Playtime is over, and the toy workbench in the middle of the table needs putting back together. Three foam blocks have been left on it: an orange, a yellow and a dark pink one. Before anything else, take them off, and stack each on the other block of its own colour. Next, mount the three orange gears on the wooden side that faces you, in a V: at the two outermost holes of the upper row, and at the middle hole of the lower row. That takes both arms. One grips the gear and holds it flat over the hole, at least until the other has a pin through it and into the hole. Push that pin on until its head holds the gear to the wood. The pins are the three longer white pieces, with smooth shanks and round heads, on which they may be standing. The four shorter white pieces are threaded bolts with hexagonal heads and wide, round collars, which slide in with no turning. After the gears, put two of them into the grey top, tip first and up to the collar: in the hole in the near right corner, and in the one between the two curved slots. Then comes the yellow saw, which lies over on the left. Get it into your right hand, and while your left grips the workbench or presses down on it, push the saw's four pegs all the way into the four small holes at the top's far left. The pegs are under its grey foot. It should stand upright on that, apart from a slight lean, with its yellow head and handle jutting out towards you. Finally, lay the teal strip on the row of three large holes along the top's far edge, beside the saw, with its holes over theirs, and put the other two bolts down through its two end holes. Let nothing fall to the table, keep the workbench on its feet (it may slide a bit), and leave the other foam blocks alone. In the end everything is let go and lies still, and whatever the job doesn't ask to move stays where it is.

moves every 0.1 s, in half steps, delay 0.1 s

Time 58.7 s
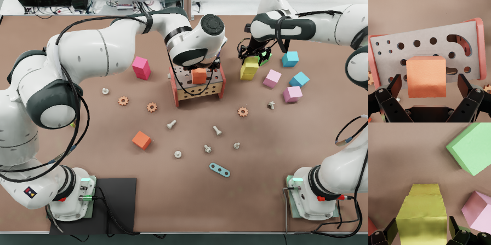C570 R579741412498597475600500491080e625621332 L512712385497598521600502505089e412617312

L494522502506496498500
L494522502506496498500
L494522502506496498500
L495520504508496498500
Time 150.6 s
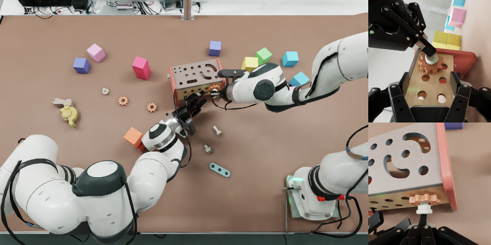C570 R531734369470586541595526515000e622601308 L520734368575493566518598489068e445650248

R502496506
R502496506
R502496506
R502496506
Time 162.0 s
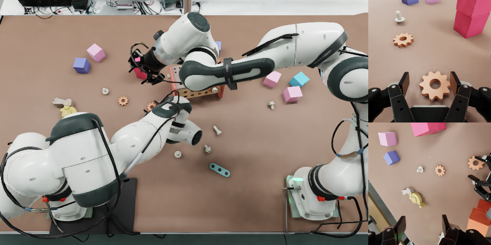C570 R447687363436576499567556451061e601625327 L449755363436548561570503571068e439629271

L510528511506498498500
L511524513506498498500
L509522514506500500500
L511518515506500500500
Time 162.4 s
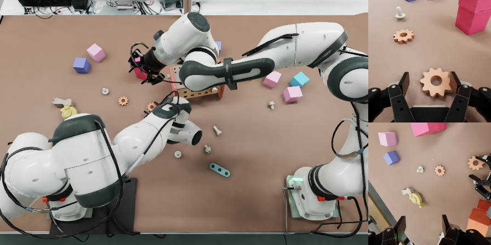C570 R447687363436576499567556451061e601625327 L449757363436548560570502572068e440630271

L509518514
L509518514
L508518512
L508516512
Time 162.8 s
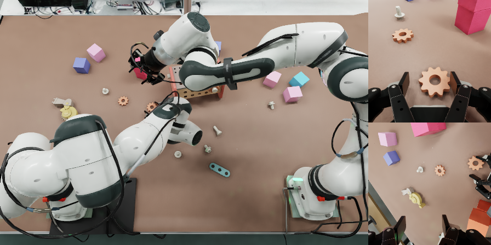C570 R447687363436577499567556451061e601625327 L450758363436548560569502572068e440631271

L506510511
L504504507
hold
hold
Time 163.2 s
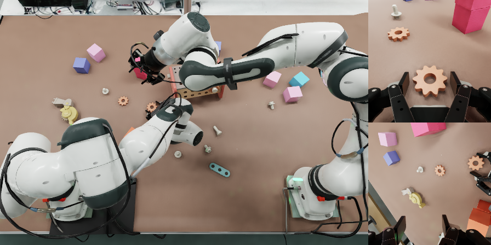C570 R447687363436577499567556451061e601625327 L451760365436546562570500572068e442634270

L497498497
L496498495
L496498495
L496498495
L496498495
L497498497
L497498497
L497498497
L496498495
L497498497
L497498497
L499498496
hold
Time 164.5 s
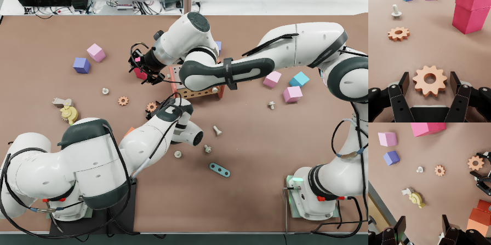C570 R447687363436577499567556451061e601625327 L451760365436546561569500572068e442634270

hold
hold
hold
hold
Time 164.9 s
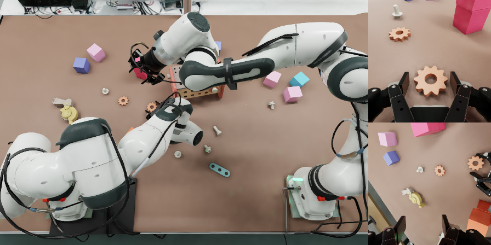C570 R447687363436577499567555451061e601625327 L451759364436547561569500572068e442633270

hold
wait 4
L499500503500500500460
L501500502500500500460
L501500502500500500460
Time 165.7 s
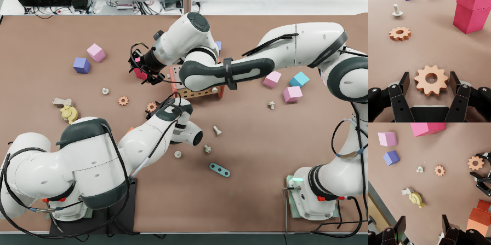C570 R447687363436577499567555451061e601625327 L450759365436547561569500572052e442633270

L501500502500500500460
L501502502500500500460
L501500502500500500460
hold
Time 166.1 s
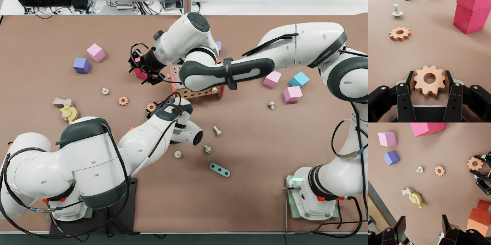C570 R447687363436577499567555451061e601625327 L450759365436547561569500572051e442633270

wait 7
R528464489509494495500
R557426475518488492500
R584394462525482488500
R609378452530476484500
R633392444535472478500
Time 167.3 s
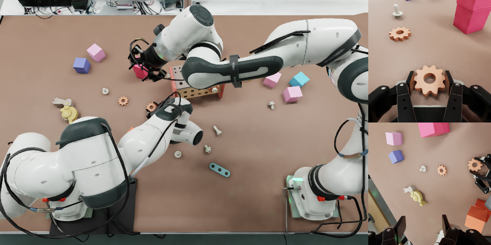C570 R451676361437578501570557457061e605619323 L450759365436547561569500572051e442633270

R645414440539470477500e603384389
R634460448535472478500e589402393
R619498459533476479500
R605524468529480480500
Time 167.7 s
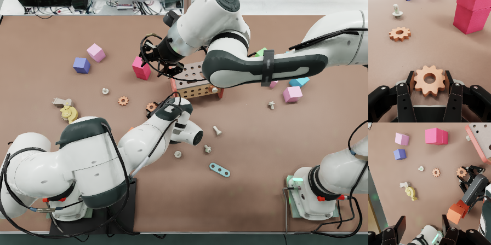C570 R469660352445583507580555478061e619604311 L450759365436547561569500572051e442633271

R592526472526480483500
R584528473523480486500
R579528477523480488500
R573530478524478490500
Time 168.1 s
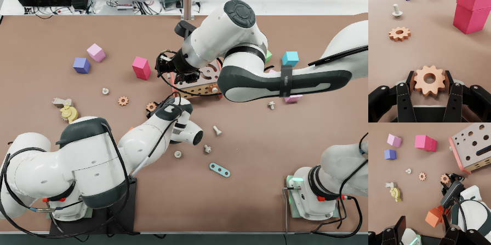C570 R480665347452587511586550488061e625598302 L450759365436547561569500572051e442633271

R570528482527478491500
R569526480527476491490
R570524475527474491490
R570518469525472494491
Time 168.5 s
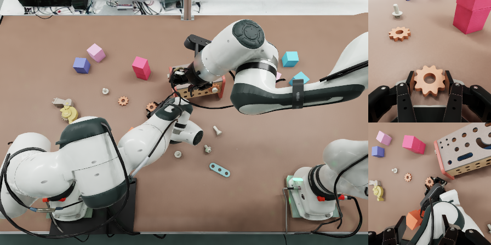C570 R494675343461590517592540500050e633596299 L451759365436547561569500572051e442633271

R554502472518476498500
R555498469515476499500
R557498469516476499500
R567504466518474498500
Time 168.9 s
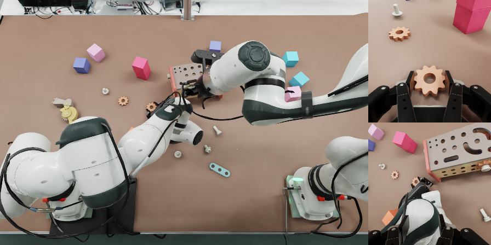C570 R503683339466592522594532512051e639596297 L451759365436547561569500572051e442633271

R553494468515476501500
R551500469513478502500
R549506469515478501500
R553516470516478499500
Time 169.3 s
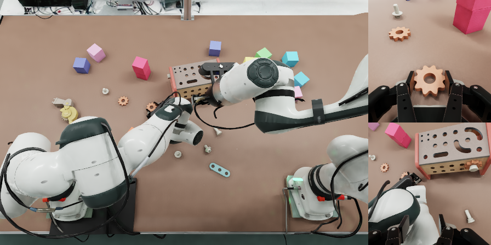C570 R512690335470592524594525522051e645597298 L451759365436547561569500572051e442633271

R540506474513482502500
R534512476513482502500
R529518478514482504500
R531528477514482504500
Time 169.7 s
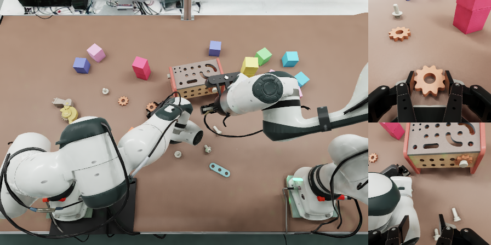C570 R520698332474593526594518529051e648597298 L451759365436547561569500572051e442633271

R519516479511484507500
R515522481511486507500
R512528484511486507500
R512542484513486506500
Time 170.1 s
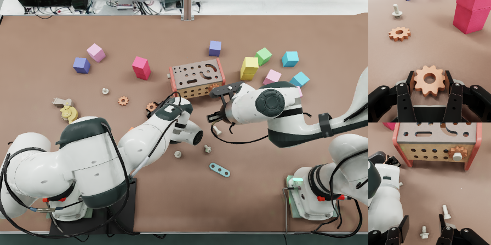C570 R526707329477593528593513534051e649597297 L451759365436547561569500572051e442633271

R503532489511486507500
R504542492512486505500
R503548495514486504500
R504558492513486502500
